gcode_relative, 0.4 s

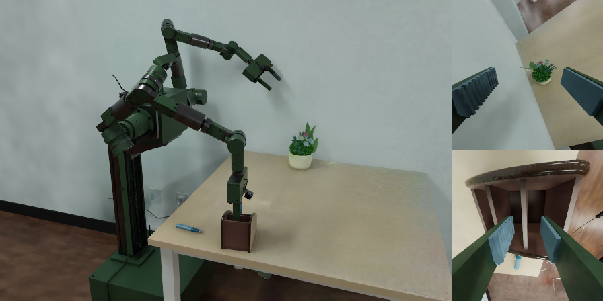R 540 -448 119, 0 1 -100, 14 -99 -1, 36. L 455 370 431, 78 1 -63, -31 -86 -40, 86. Camera 946 -1674 827, -32 88 -34, 94 34 0

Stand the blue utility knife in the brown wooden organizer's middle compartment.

T1 G91 G1 X-0.1 Y-1.7 Z19.8 A0.0 B0.0 C0.0 S35.6
